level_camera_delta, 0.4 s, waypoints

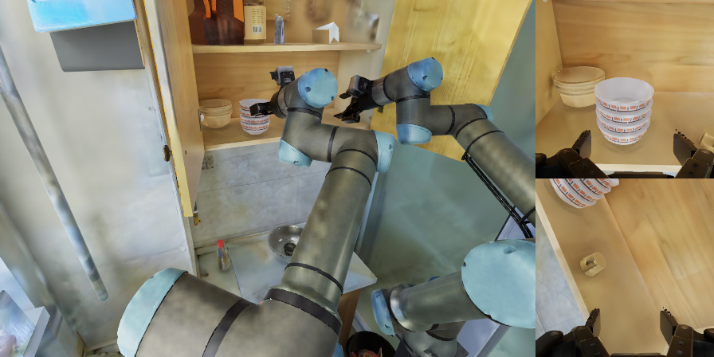R 248 215 893, -41 42 81, 24 -80 54, 66. L 6 207 803, -30 37 88, 94 -2 33, 87. Camera 1055, 0 49 87, 100 0 0

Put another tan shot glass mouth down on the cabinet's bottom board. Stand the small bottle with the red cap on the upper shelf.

R501646488503470454499 L477638503499482500499
